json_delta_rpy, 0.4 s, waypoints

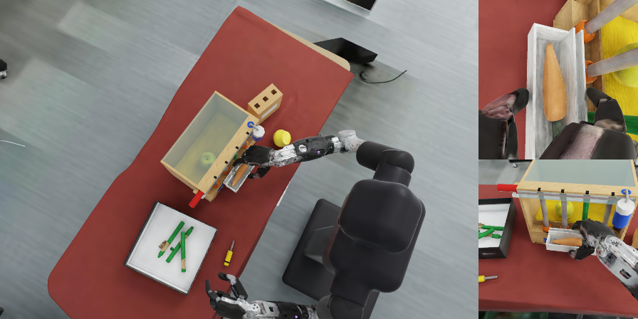R 431 -64 87, 47 41 -78, 88 -17 44, 63, tips 20 -4 141, 23 82 146, 4 36 87, -12 31 84, -31 30 83. L 353 311 243, 84 -50 -21, 54 71 46, 36, tips 14 15 141, 13 74 147, 15 37 84, 30 31 80, 47 27 75. Camera 324 192 1409, 10 -21 -97, -91 -42 0

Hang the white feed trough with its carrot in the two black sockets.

{"right": {"position": {"x": 3.2, "y": -0.5, "z": -6.8}, "rotation": {"roll": 0.3, "pitch": 0.5, "yaw": 0.4}, "grip": 0.16, "thumb": {"thumb_x": 0.0, "thumb_y": -0.7, "thumb_z": -0.1}, "index": {"index_x": 0.0, "index_y": -0.1, "index_z": 0.0}}, "left": {"position": {"x": 0.3, "y": 0.3, "z": 0.1}, "rotation": {"roll": 0.5, "pitch": -0.5, "yaw": -0.4}, "grip": 0.41, "thumb": {"thumb_x": 0.0, "thumb_y": 1.6, "thumb_z": -0.1}, "index": {"index_x": 0.0, "index_y": -1.4, "index_z": -0.2}}}
